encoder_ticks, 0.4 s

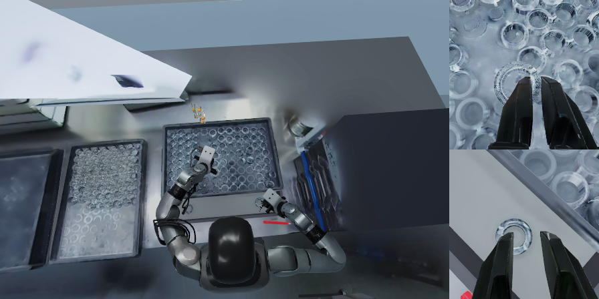R joints -3 -70 7 -36 50 44 17, 216 -161 63, 43 45 -78, 72 -70 0, 22. L joints -74 43 -45 15 -81 55 20, 403 70 103, 60 -32 -73, -45 -89 2, 8. Camera 73 33 1053, 37 -2 -93, -5 -100 1
2014,1256,2132,1633,2616,2544,2243,22,1207,2537,1541,2224,1127,2675,2276,8

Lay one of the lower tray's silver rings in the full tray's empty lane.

2016,1256,2129,1632,2617,2545,2240,22,1145,2478,1493,2411,1230,2608,2153,0
